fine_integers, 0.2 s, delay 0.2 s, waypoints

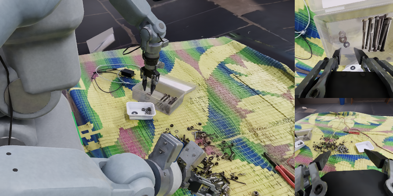R 295 -318 234, 77 24 -59, 29 -96 -2, 101. L 414 305 63, -8 4 -100, 45 -89 -7, 39. Camera -22 -692 809, 32 74 -59, 92 -40 0
29532,-31835,23385,-26465,-3798,-13471,10140,41400,30492,6253,-30031,-7138,1008,3909

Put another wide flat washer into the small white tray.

29532,-31835,23385,-26465,-3798,-13471,10140,41184,30526,5032,-30092,-7201,1125,3982
